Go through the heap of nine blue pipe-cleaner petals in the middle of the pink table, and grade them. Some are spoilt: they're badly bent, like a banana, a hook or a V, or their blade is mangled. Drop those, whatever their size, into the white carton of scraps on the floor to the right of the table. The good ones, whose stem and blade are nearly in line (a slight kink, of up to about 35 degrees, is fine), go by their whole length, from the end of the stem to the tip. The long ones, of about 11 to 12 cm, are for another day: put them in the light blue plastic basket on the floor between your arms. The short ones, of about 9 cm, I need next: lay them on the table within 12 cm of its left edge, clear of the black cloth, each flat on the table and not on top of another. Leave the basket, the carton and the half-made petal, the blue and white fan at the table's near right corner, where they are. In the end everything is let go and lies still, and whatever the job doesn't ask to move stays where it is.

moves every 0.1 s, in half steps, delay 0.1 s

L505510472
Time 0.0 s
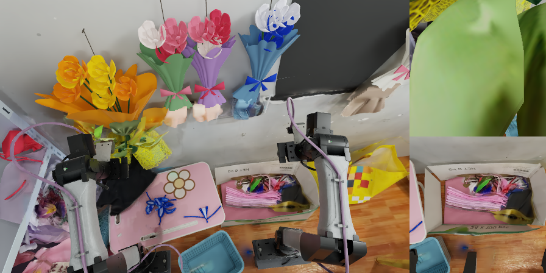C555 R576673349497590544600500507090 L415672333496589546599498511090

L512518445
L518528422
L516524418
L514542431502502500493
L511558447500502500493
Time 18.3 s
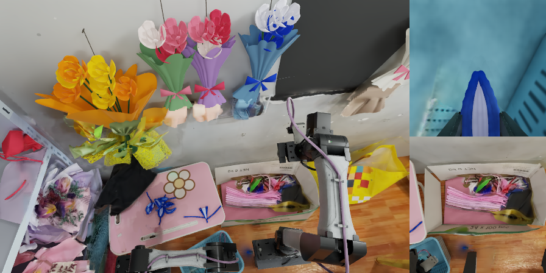C555 R576673349497590544600500507090 L506845269504600500572497431026

L466540506501502508490
L464538506501502508490
L464536508501502506490
L464538508501500506490
L462532508501500506490
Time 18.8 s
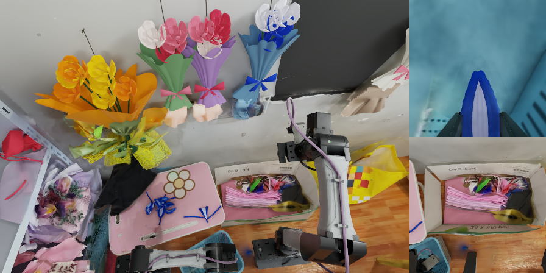C555 R576673349497590544600500507090 L507849269504600500572498431026

L464526506501500506490
L466520506501500506490
L468520507501500506490
L466520506501500506490
L466520506
L468518507
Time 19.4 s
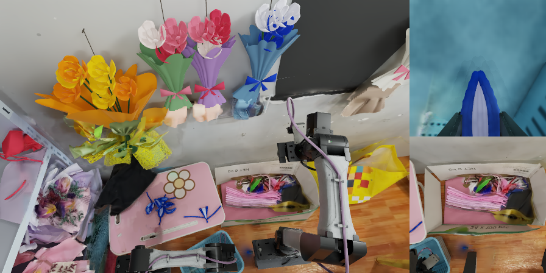C555 R576673349497590544600500507090 L505851269503600500572498431026

L479510504
L497504504
L508498503
L508498501
L508498503
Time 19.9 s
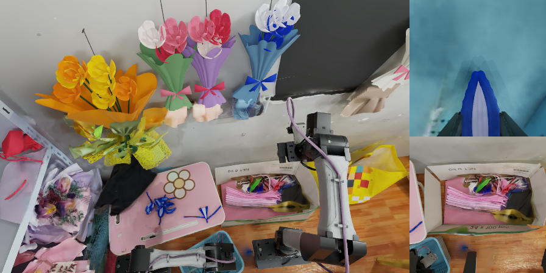C555 R576673349497590544600500507090 L501853270500600500572500431026

L506498503
L506498501
L506498501
L506498501
L506498501
L504498501
L504498501
L504498501
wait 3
L502498500500500500514
L502498500500500500514
L502498500500500500513
hold
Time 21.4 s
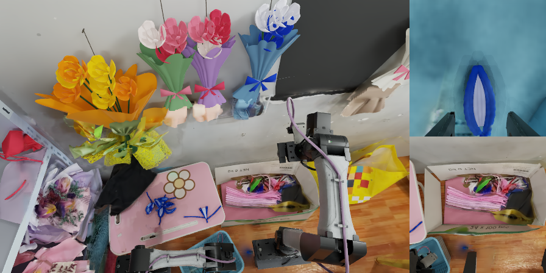C555 R576673349497590544600500507090 L502853270501600501572500431038

hold
hold
L502478500
L502458500
L503412496
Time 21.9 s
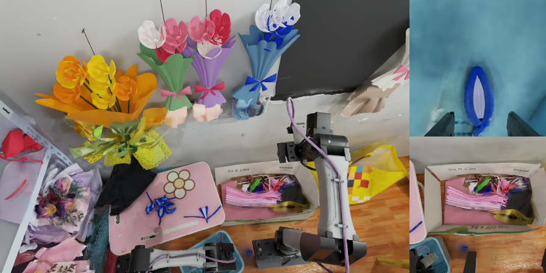C555 R576673349497590544600500507090 L501852270500600501572500431038

L507378495
L509356493499500494500
L516352493499500492500
L510356490499500492500
L502358488499500494500
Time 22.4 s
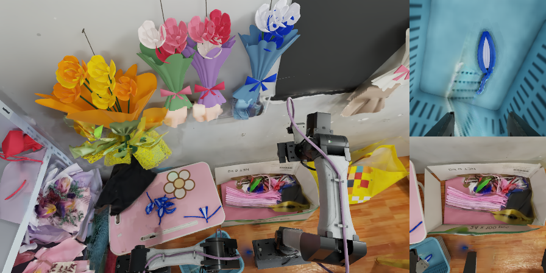C555 R576673349497590544600500507090 L498825270499600501572501431038

L496358487
L489358484
L473362493
L461366503
L444394521499486508500
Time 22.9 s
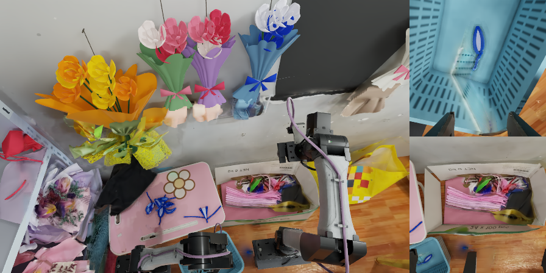C555 R576673349497590544600500507090 L499795269505600501572497431038

L433420535498472510500
L425452548498458512500
L422466553498452512500
L428476554497452508500
L435480558497454504500
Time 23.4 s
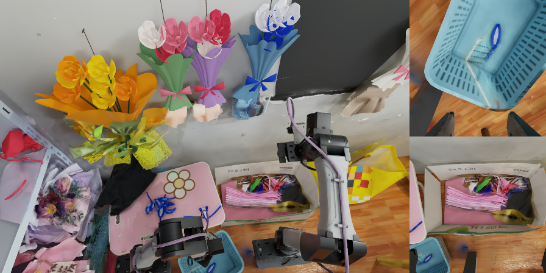C555 R576673349497590544600500507090 L489780277503600501583498445038

L439482560500456502500
L441484559498458502500
L443484559498460502500
L441484559498462502500
L440484555498464502500
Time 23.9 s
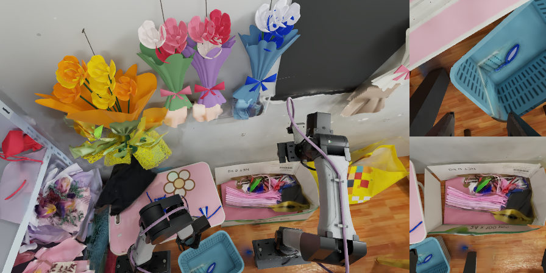C555 R576673349497590544600500507090 L477776291502600502597499476038

L440484553497464504500
L440484553497464504505
L440484555495464503505
L441482559498464502500
L447482562498466502500
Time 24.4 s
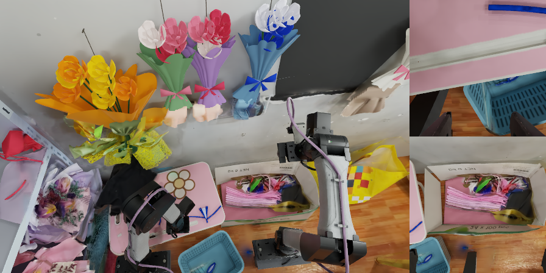C555 R576673349497590544600500507090 L463773305501600502599499511043

L447482562498466500500
L447482560496466501500
L447480560496464501500
L447480558496464501500
L448482556496462501500
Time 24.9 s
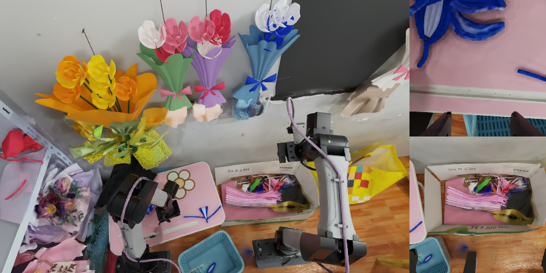C555 R576673349497590544600500507090 L451769320500600503592499538043

L444484553494462501500
L444486553494460501500
L447492546492460501500
L463500524490470500500
L471504513488474500500
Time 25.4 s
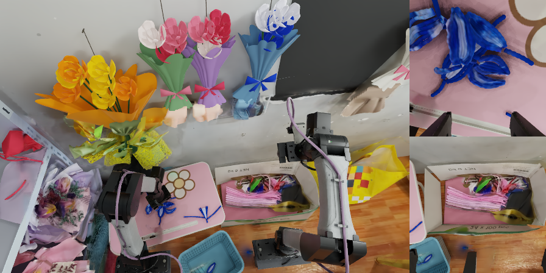C555 R576673349497590544600500507090 L440764333500600506581496559043

L478504510488478500500
L477502516490478498500
L479502517492480499500
L484504509492482499500
L489508504492486499505
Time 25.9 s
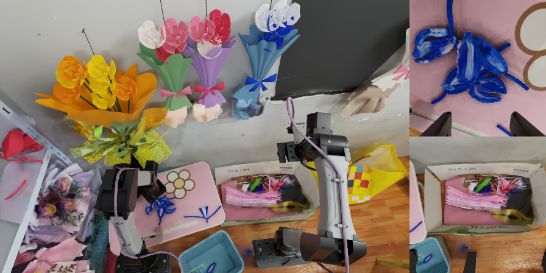C555 R576673349497590544600500507090 L434763339499600505570497571043

L491508503492488499505
L491508505492488499500
L490508508492488499500
L490508508494488499500
L496510501494492499500
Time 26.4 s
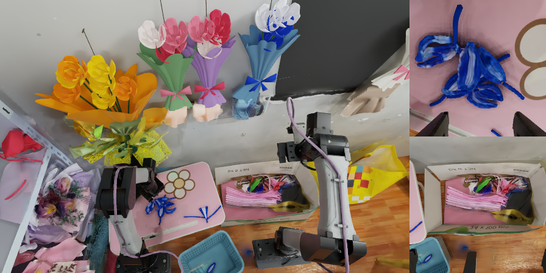C555 R576673349497590544600500507090 L432762342499600504566498575047

L499510496494494499500
L503510494492496499500
L503510494494496499500
L503510496494496499500
L503512496494498499500
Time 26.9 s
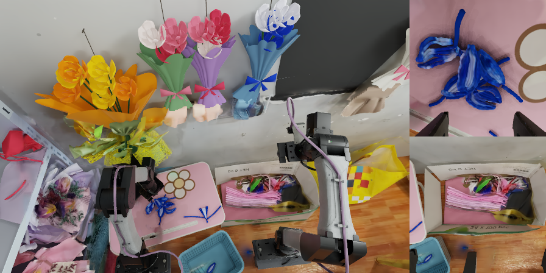C555 R576673349497590544600500507090 L431762342499600503564498577047

L503510496
L502506498
hold
hold
hold
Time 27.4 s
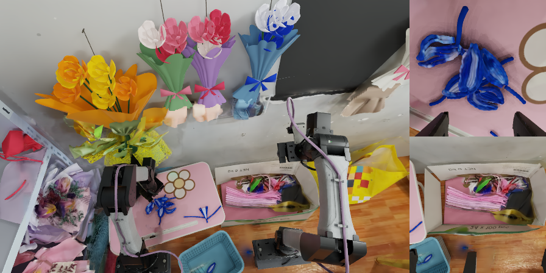C555 R576673349497590544600500507090 L431763342499600501563500578047

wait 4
L501502496500516500500
L502504490500534500500
L500504488500548498500
L501508482500558500500
L501508482500562500494
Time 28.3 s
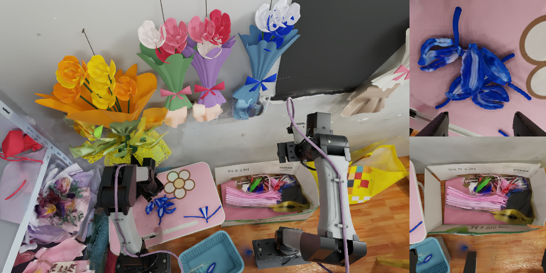C555 R576673349497590544600500507090 L431764341499600500572500569047

L501506484502564498494
L500506488504564499494
L500504488504564499500
L500502490504564499500
L501500494506564499500
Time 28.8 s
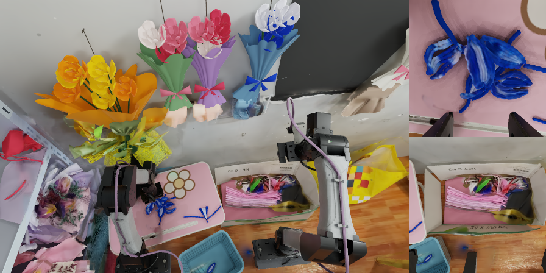C555 R576673349497590544600500507090 L431766337500600498592501539040

L499500494506564499500
L499500494506564499500
L499498496509566497494
L499498496509566497494
L498498498509566497494
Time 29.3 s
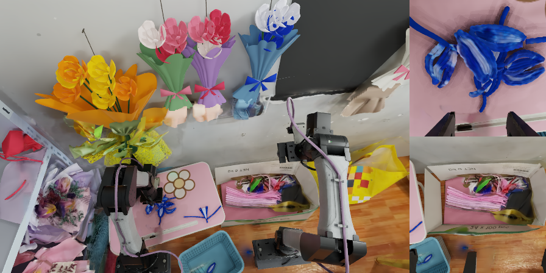C555 R576673349497590544600500507090 L431768334500600497600500504036

L500496500509564497500
L500494502511564498500
L498496500511564498500
L498496500509564497500
L497496504511564498500
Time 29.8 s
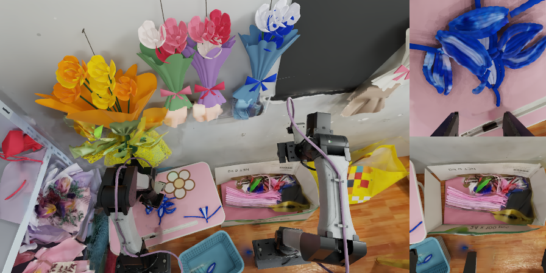C555 R576673349497590544600500507090 L431769331500600496594498467032

L499496506511564498494
L497498504511564498494
L498506502509556497495
L498516498508548499500
L498532498508534499500
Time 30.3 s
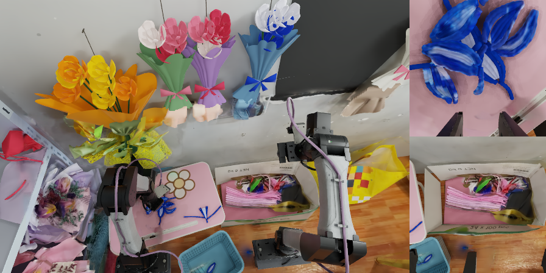C555 R576673349497590544600500507090 L431770331501600497579498439026

L499544496506520499500
L498538498504512499500
L497528504506508499500
L499522508508506499500
L499522506506504499500
